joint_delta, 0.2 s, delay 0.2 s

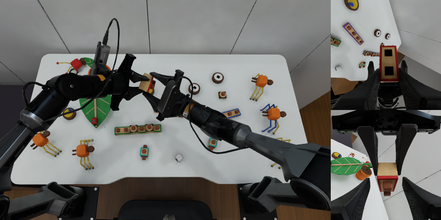R joints 41 89 -44 -13 -35 -38, 311 32 290, 62 78 -11, 59 -36 72, 61. L joints -26 81 -67 -37 44 -56, 306 57 309, 33 -70 -63, 58 -37 72, 31. Camera -1 -1 854, 38 -1 -93, -2 -100 1

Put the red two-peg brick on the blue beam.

R505509488512503492501 L500500500500500501469
